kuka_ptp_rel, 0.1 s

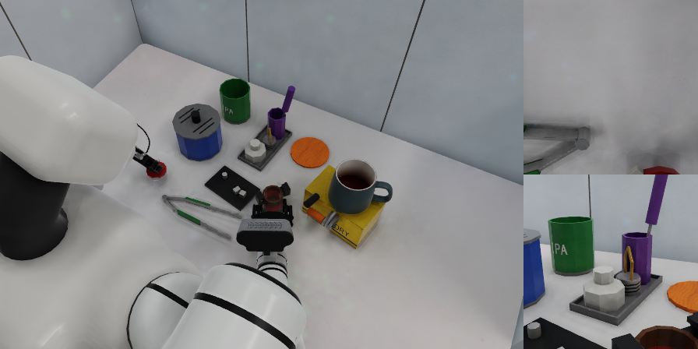R joints 6 117 -148 -54 -124 32 153, 392 -54 18, 83 45 -33, 48 -88 0, 47. L joints -20 -82 135 112 150 68 -54, 327 223 54, 40 -8 -91, 16 99 -1, 20. Camera -61 -293 835, 51 30 -81, 51 -86 0

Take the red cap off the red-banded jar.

R: GRIP(0.7)
L: PTP_REL {A1 0.34, A2 -0.21, A3 0.41, A4 -0.64, A5 0.56, A6 -0.78, A7 0.16}
L: GRIP(0.0)
